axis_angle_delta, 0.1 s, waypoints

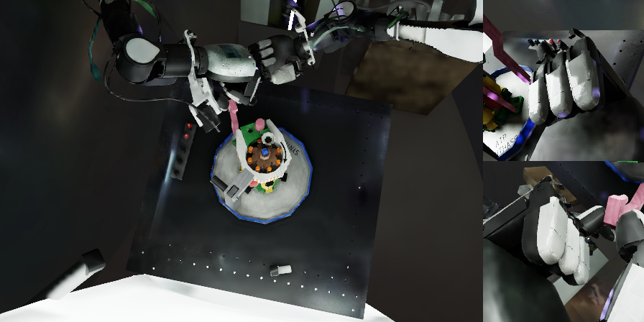R 367 -79 194, 13 11 -99, 53 -85 -2, 11, tips 20 89 70, 20 53 75, 16 74 8, 35 72 0, 52 73 -14. L 290 -46 144, 96 -18 22, 0 -76 -65, 89, tips 29 -127 71, 26 -12 75, 20 -72 11, 36 -69 -3, 50 -67 -14. Camera 735 22 1182, -25 -5 -97, -22 98 0

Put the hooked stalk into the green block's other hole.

right position: -0.4 2.1 -0.5; rotation: -0.08 0.47 0.88 0.6; gripper: 0.0; thumb: 0.0 0.0 0.0; ring: 0.0 0.0 0.0
left position: -0.1 0.0 0.1; rotation: -0.53 0.42 -0.74 0.3; gripper: 9.5; index: 0.0 0.0 0.0; middle: 0.0 0.0 0.0
